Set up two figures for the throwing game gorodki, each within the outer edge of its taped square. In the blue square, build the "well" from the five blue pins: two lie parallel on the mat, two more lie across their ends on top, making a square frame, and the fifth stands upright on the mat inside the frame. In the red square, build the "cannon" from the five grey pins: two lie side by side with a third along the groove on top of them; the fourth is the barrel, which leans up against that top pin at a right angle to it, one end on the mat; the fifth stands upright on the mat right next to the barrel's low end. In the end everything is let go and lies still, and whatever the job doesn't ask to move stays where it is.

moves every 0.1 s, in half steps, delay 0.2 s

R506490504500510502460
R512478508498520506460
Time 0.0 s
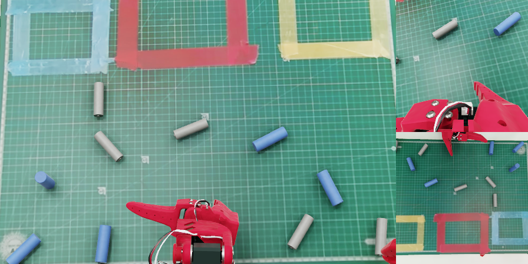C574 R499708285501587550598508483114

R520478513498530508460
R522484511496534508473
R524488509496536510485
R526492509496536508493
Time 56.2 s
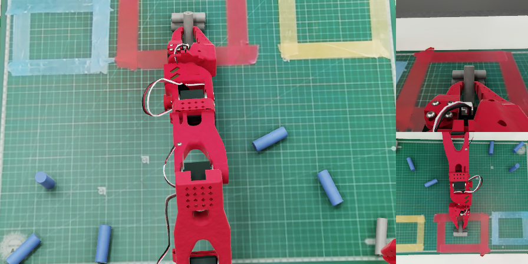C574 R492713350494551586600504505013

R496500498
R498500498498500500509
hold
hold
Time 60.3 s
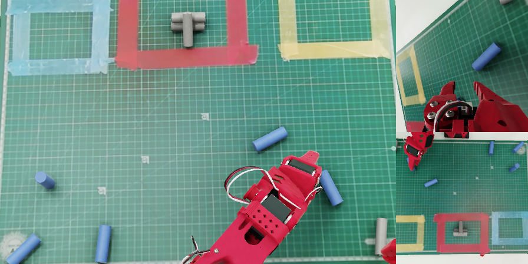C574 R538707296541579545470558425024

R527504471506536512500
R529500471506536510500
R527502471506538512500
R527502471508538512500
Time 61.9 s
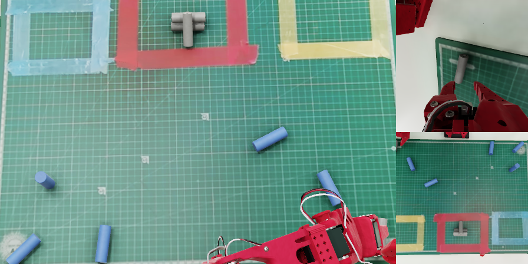C574 R557710274546587516412547495024

R512502486504514502500
R512504488504514502500
R512504488504514500500
R514502489504514500500
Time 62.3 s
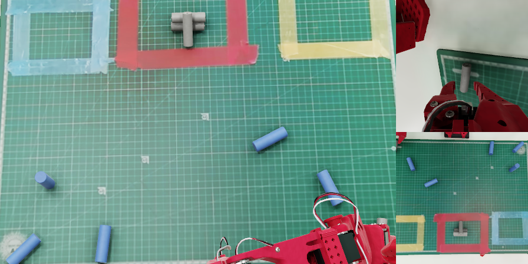C574 R559711272545588513411544505024

R510500492502508498500
R506498496
R504498498
hold
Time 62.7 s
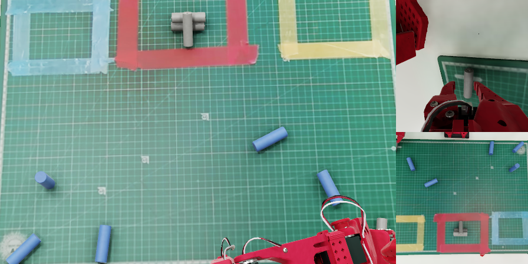C574 R561711271545589512411544510024

hold
hold
R498510496500502502500
R494520496
R494516498
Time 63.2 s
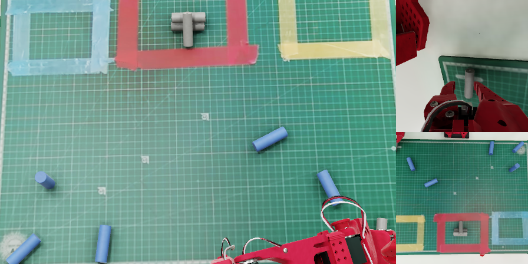C574 R561711271546588512411545510024

R492518498
R496518498
R494518498
R496514498
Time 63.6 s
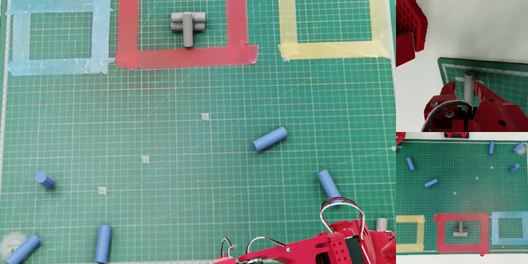C574 R561714271546588512411545511024

R494512498
R500508498
R506504498
R504502498500502504500
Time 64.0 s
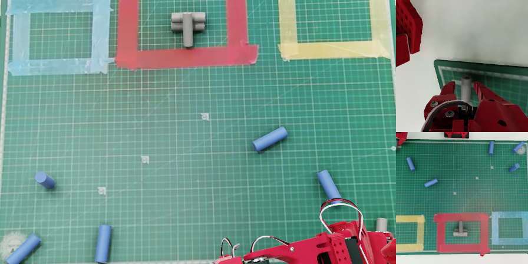C574 R561716270546588512411545511024

R502502496
R502502498500502502484
R500502498500502502484
R498502498500502502489
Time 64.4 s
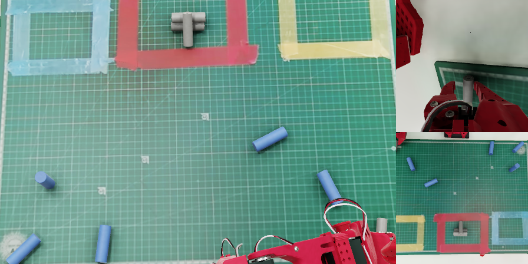C574 R562716270546588512411544511018

R498502498500500502495
R498502500500500502495
R498502500500500502495
hold
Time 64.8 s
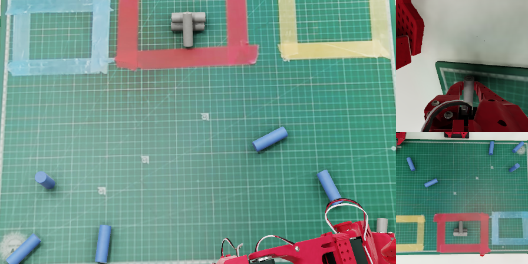C574 R563716270546588512411544511013

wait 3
R498490504500496498490
R496480510498490496490
R485472519496478492490
R477466525494470488490
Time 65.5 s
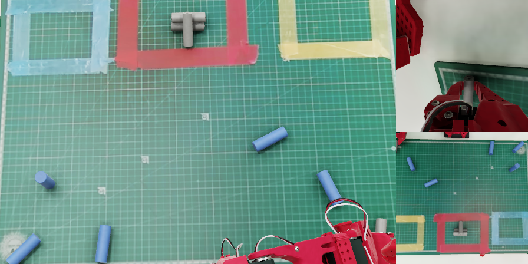C574 R562715270544589511410543511013

R469476531492462488490
R473482533493462484490
R473486533493462484490
R473486533493462484490
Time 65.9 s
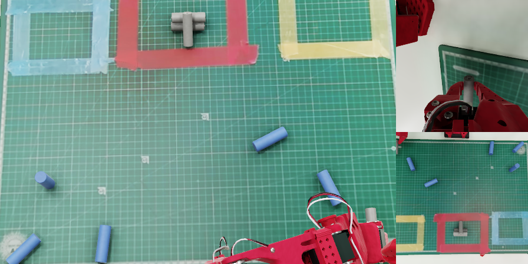C574 R557710275548586517414550491013

R471488533495462484490
R471490533495462484490
R471492531493462484490
R471492531495462482490
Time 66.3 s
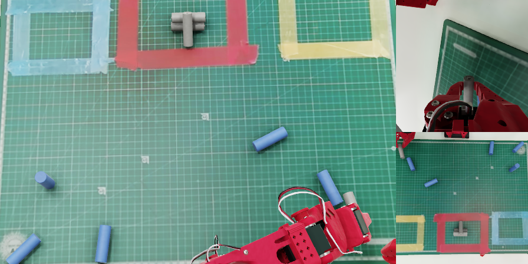C574 R552707281552582526425558468013

R471494531495462482490
R471494531495462484490
R471492531495462484490
R471492531497462482490
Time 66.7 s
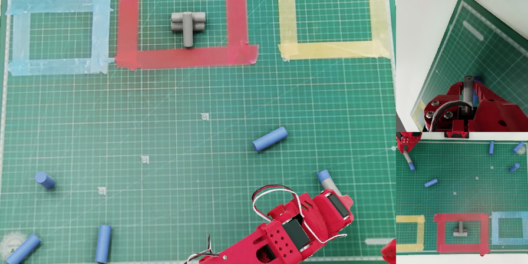C574 R546706286552577536442563449013

R471494531497462480490
R471494531497462480490
R471494531497462480490
R469494531497462482490
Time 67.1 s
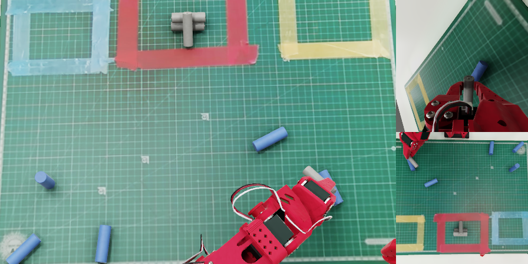C574 R541705292551572546465567435013

R469496531497464482490
R469494529499464480490
R467498529497464480490
R467502529497464480490
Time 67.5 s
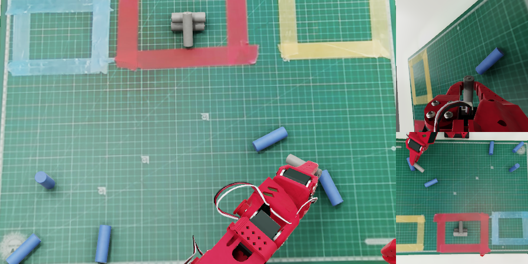C574 R536704298547568556490568427013

R467502529497464480490
R467500529499464480490
R467498529501464478490
R465500529499464478490
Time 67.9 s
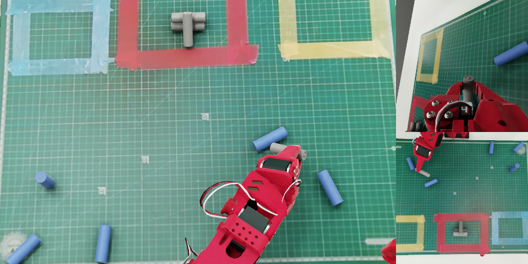C574 R530703304542561567517568428013

R465496531501464478490
R467490535505466476490
R467492535507466476490
R465490535507466474490
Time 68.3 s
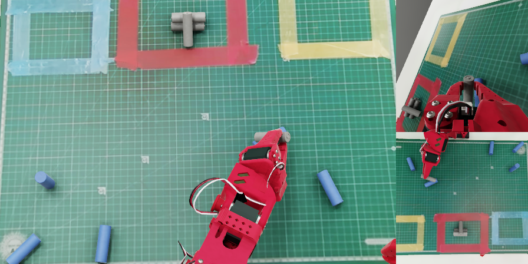C574 R524703309534556575543562434013

R465492535507466474490
R465492537509468474490
R463494535509468474490
R461492537509468474490
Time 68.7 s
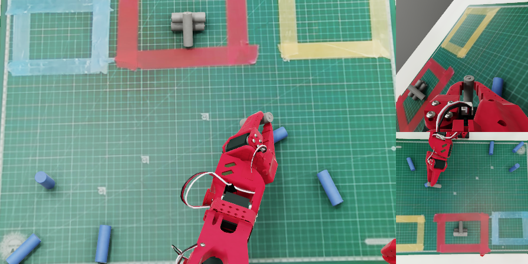C574 R518703316525549583565555448013

R461492537511468474490
R461492537513470472490
R459494537513470472490
R459494537513472472490
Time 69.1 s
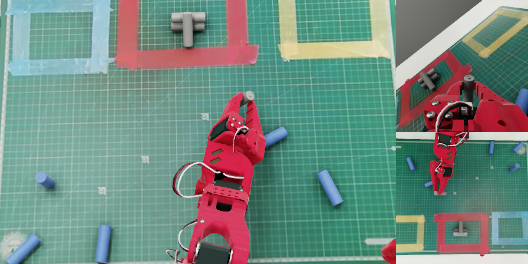C574 R511703323516541590583544465013

R457494538515472471490
R457494538515472471490
R457494538517474473490
R457494536517476473490
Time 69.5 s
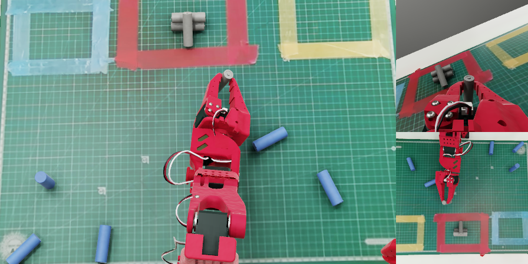C574 R503703330506533594595527485013

R469494523513484482490
R473496519510488486490
R473498521513486484490
R473496519513486484490
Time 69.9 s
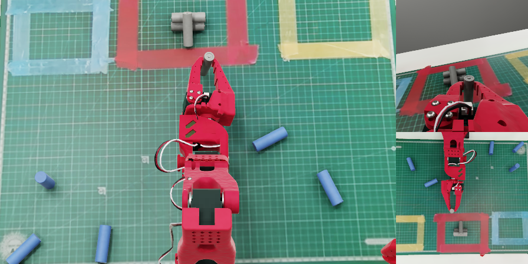C574 R498704335499526597599515496013

R477496515510490486490
R480496511508492490490
R482496509508492492490
R484498509508492492490
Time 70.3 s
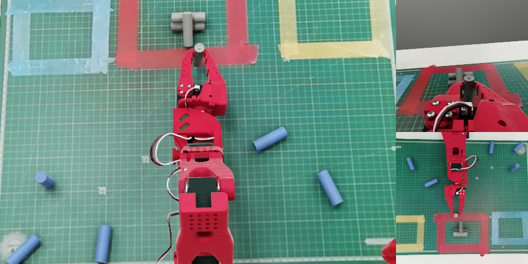C574 R495705338496522597600507503013

R482500511508492492490
R482500511508492490490
R484496507506494492490
R488494504506496496490
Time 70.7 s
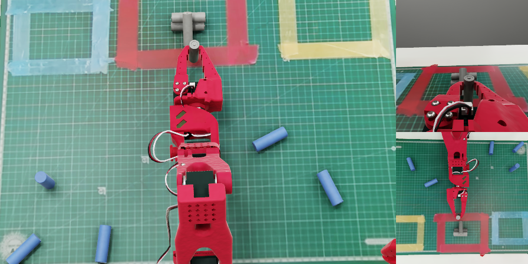C574 R494707340494520598600502506013

R490492502506496498490
R490492502504496498490
R490492502
R490492502
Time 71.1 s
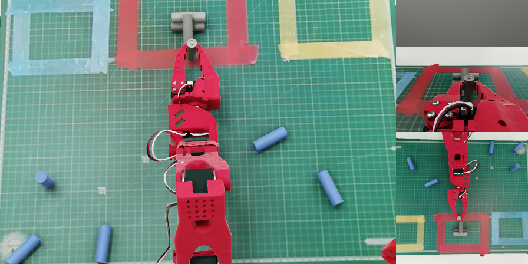C574 R493707340494519598600502506013

R496494502
R498496502
hold
hold
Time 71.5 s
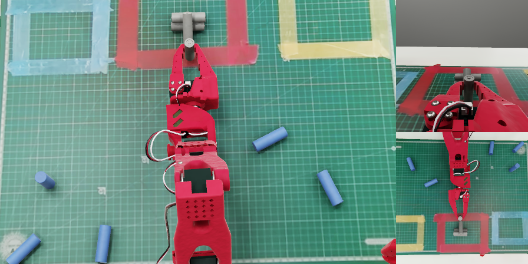C574 R492706340493519598600501507013

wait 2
R500508500
R498514502
R500512502
R504510502500502500490
R504506504
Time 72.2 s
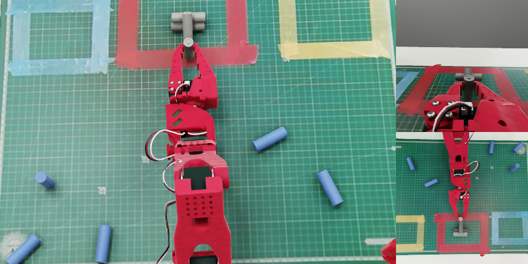C574 R492708341492518598600501508013

R502506502
R504502502
R504502500
R504502500498502500514
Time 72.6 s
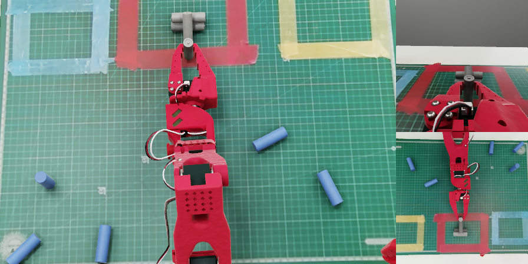C574 R492708341492518598600501508013

R504502498
R504502498500502500509
R502504498
hold
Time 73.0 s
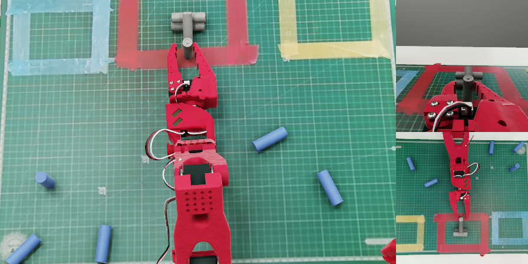C574 R492708341492518598600501508024

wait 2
R506500500
R508500500498504500500
R506482486
R507466472
R513470472492506506500
R519482479482508511500
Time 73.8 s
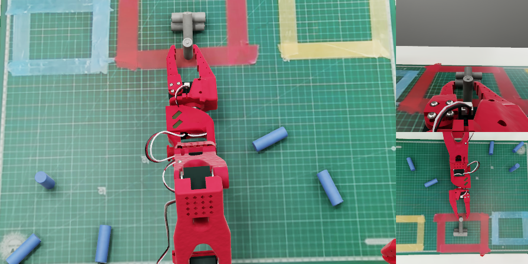C574 R492705339492517598600501508024

R529488479477514515500
R533494473473516519500
R533500471471518519500
R531502471473520519500
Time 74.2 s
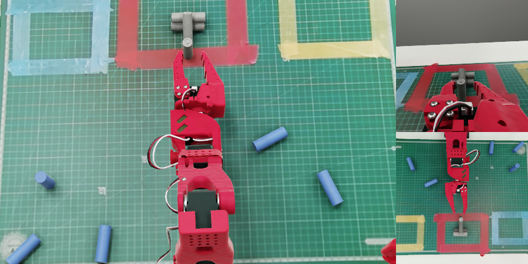C574 R497702334497532595600509500024

R531504473475520519500
R531504473475522519500
R531502475475522519500
R531500477479524519500
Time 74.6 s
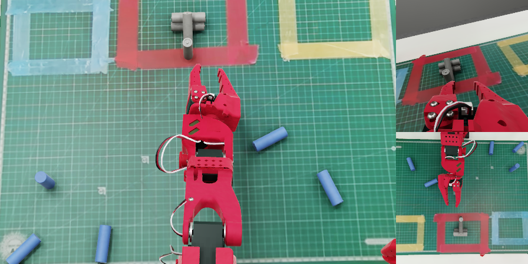C574 R502702329504549587597520484024

R531500477481524519500
R531502477479524517500
R529504477479526517500
R529500479481526517500
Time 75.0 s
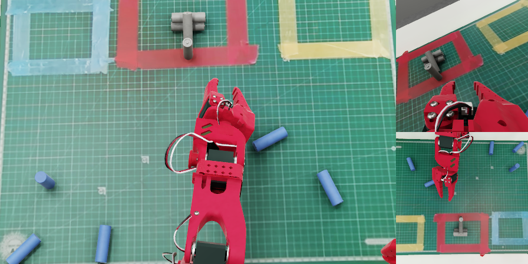C574 R508704323510565575590527465024

R529502479481528517500
R529502479483528517500
R529508479483528515500
R527512477481528517500
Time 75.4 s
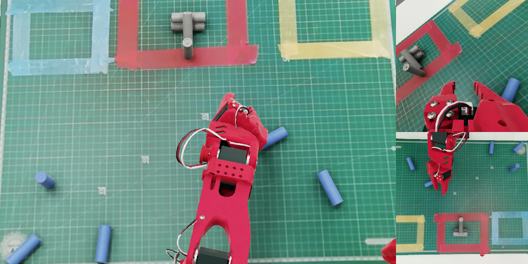C574 R513706318514577562578530445024

R527512477481530517500
R527508479483530515500
R516506489490518510500
R514506491492516508500
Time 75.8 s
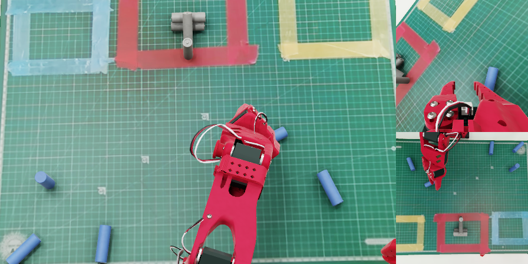C574 R518707313516586549562529427024

R516508489490520510500
R516508489492518508500
R512506492496514506500
R510508494496512506500
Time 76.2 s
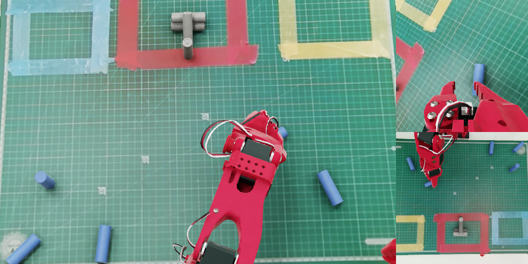C574 R521709311516590542553528420024

R510510496496512504500
R512510496498512504500
R512510496498512504500
R508506498500508502500
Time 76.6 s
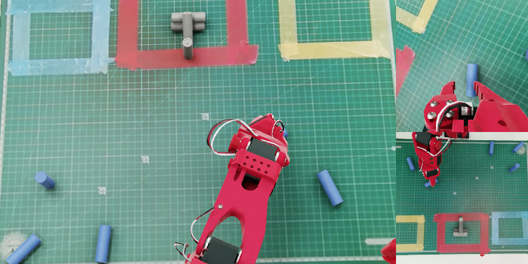C574 R522711310516592537547526416024

R506500502
R504498502
R504498500
R504498500
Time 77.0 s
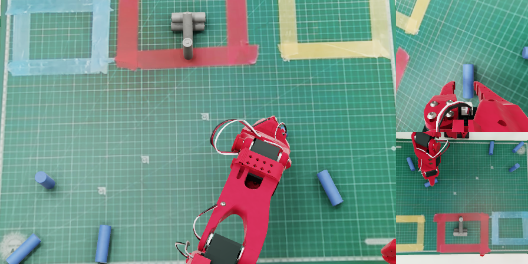C574 R522712309516592536546525415024

R504498500
hold
hold
hold
hold
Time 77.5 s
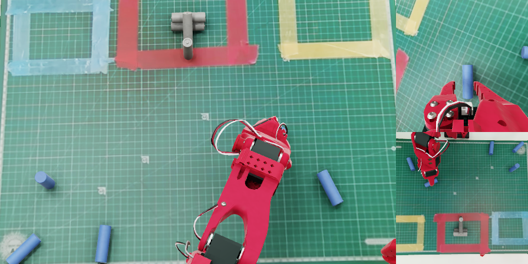C574 R523712309516592536544526414024

R500510498498500502500
R498520496
R498526494
R496528492
R496522492494500502500
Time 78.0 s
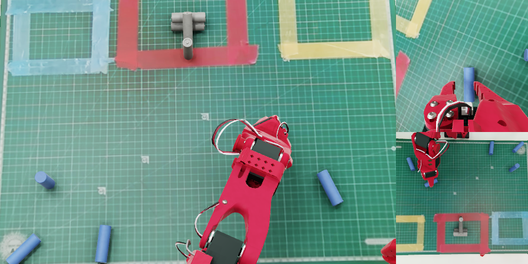C574 R523714310517591538544527415024

R498514494
R494506502498498502485
R490502508498494500485
R490502506494482498490
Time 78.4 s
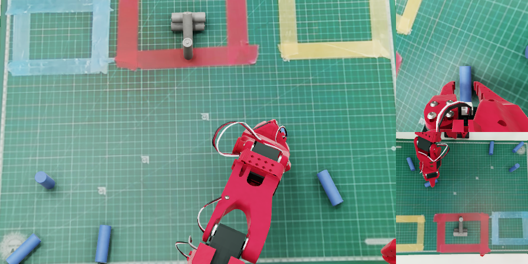C574 R523717310516592536544526414019

R492504502488472494495
R492504500486466492495
R492504498486464492495
R492506496486464492504
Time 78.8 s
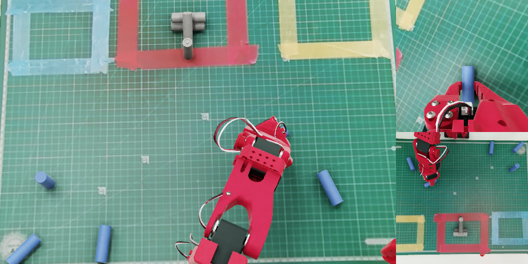C574 R523717310515593534555521419015

R494504496488462492500
R494504496488462492500
R494506496488464492500
R494504496490462492500
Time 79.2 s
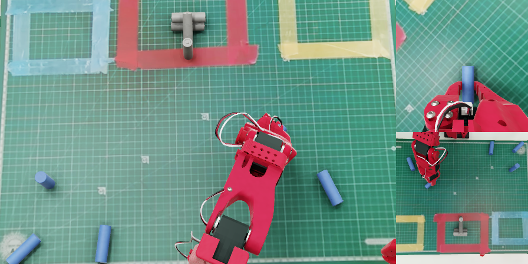C574 R522717310513594530575511435015

R494504494490462492500
R494504496492468492500
R494504496494470494500
R496504496494482496514
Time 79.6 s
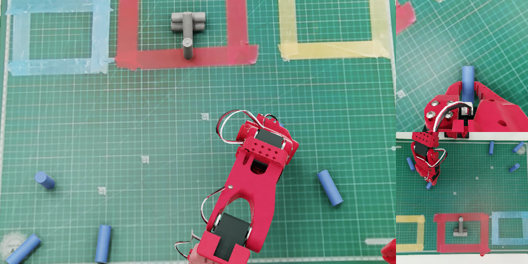C574 R522717310512595529588503454015

R496504498496492500505
R496504498
R496502498
R496500498
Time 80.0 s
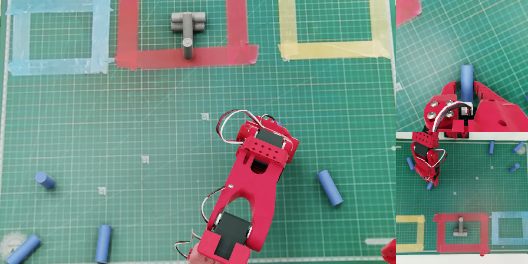C574 R522718309512595528591501459021

R496502498
hold
R502498500510500494500
R506496500522502491500
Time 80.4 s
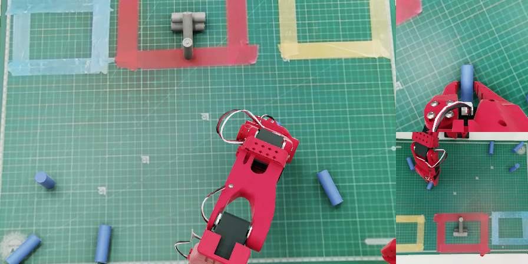C574 R522718309512595528592500460020

R504500494528502487500
R502502494532502487500
R500504494530502487500
R500504494530502487500
